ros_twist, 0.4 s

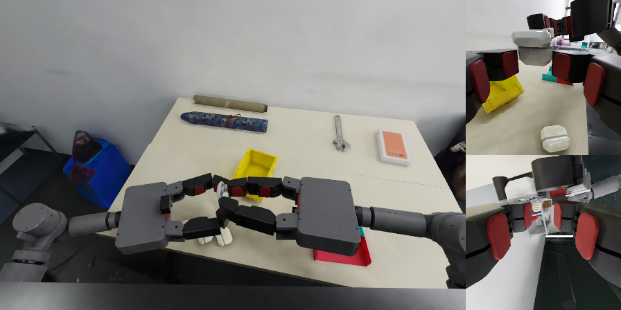R 437 24 953, 24 96 -14, -94 26 22, 48. L 456 18 899, 19 -98 -1, -98 -19 -1, 30. Base. Camera 138 0 1439, 67 2 -74, 2 -100 -1

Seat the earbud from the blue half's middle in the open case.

right_twist: {linear: {x: -0.004, y: -0.032, z: 0.007}, angular: {x: -0.01, y: -0.35, z: -0.01}}
right_gripper: {position: 0.106}
left_twist: {linear: {x: 0.007, y: 0.002, z: -0.005}, angular: {x: 0.01, y: 0.01, z: 0.01}}
left_gripper: {position: 0.021}
cmd_vel: {linear: {x: 0.000, y: 0.000}, angular: {z: 0.000}}
